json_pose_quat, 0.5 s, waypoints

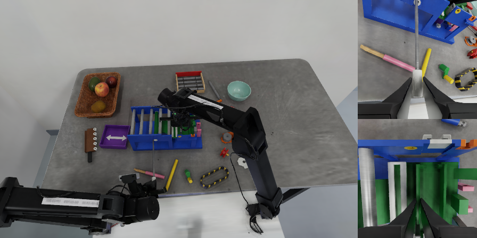R 362 -16 95, 25 -2 -97, -6 -100 1, 5. L 113 111 101, 68 -33 -66, -5 -91 41, 14. Camera -134 23 865, 57 -4 -82, -8 -100 -1
{"right": {"position": [0.362, -0.016, 0.095], "rotation": [0.008, 0.991, -0.027, 0.127], "gripper": 0.005}, "left": {"position": [0.113, 0.111, 0.101], "rotation": [0.205, 0.909, 0.055, 0.360], "gripper": 0.014}}

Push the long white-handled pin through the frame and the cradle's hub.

{"right": {"rotation": [0.009, 0.991, -0.027, 0.127], "gripper": 0.000}, "left": {"position": [0.117, 0.110, 0.103], "rotation": [0.210, 0.911, 0.056, 0.351], "gripper": 0.000}}
